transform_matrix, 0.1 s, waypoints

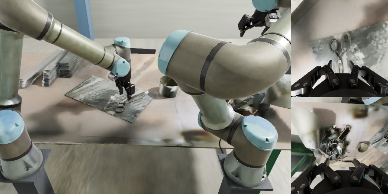R 376 -497 422, 48 1 -88, -1 100 0, 87. L 436 71 58, 0 1 -100, 70 71 1, 66. Camera -555 -77 729, 83 3 -56, 4 -100 0
right matrix: -0.880 -0.015 0.475 0.376 -0.013 1.000 0.006 -0.497 -0.476 -0.001 -0.880 0.422; gripper: 0.087
left matrix: -0.710 0.705 0.003 0.436 0.705 0.710 0.005 0.071 0.001 0.006 -1.000 0.058; gripper: 0.066

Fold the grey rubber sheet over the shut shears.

left matrix: -0.713 0.701 0.002 0.464 0.701 0.713 0.002 0.094 0.000 0.003 -1.000 0.058
